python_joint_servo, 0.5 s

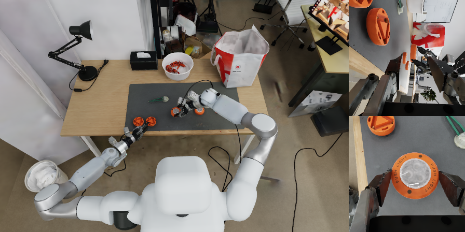R joints 36 59 -86 72 74 -20 -38, 621 -4 77, 17 62 -77, 96 -27 0, 67. L joints 29 -14 37 -107 -151 7 19, 520 175 95, 72 -68 -16, 11 -12 99, 39. Camera -110 22 1262, 51 -1 -86, -4 -100 -1
right.servo_j([0.625, 1.023, -1.497, 1.251, 1.287, -0.350, -0.667])
right.gripper.move(0.067)
left.servo_j([0.509, -0.245, 0.639, -1.872, -2.639, 0.118, 0.328])
left.gripper.move(0.039)

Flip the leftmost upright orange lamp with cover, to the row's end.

right.servo_j([0.673, 1.007, -1.501, 1.318, 1.225, -0.307, -0.778])
right.gripper.move(0.056)
left.servo_j([0.608, -0.348, 0.569, -1.900, -2.559, 0.069, 0.372])
left.gripper.move(0.048)
